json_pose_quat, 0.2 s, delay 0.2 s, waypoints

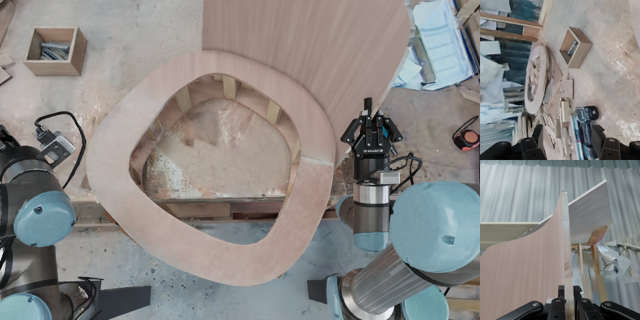R 422 -328 404, 91 0 41, 1 -100 0, 11. L 356 432 395, 63 61 -49, -35 -34 -87, 59. Camera 80 -16 999, 34 -3 -94, -3 -100 2
{"right": {"position": [0.422, -0.328, 0.404], "rotation": [0.004, -0.541, 0.000, -0.841], "gripper": 0.011}, "left": {"position": [0.356, 0.432, 0.395], "rotation": [0.467, -0.793, 0.337, -0.198], "gripper": 0.059}}

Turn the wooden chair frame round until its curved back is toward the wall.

{"right": {"position": [0.420, -0.326, 0.410], "rotation": [0.008, -0.537, -0.004, -0.844], "gripper": 0.000}, "left": {"position": [0.356, 0.433, 0.395], "rotation": [0.466, -0.797, 0.332, -0.195]}}
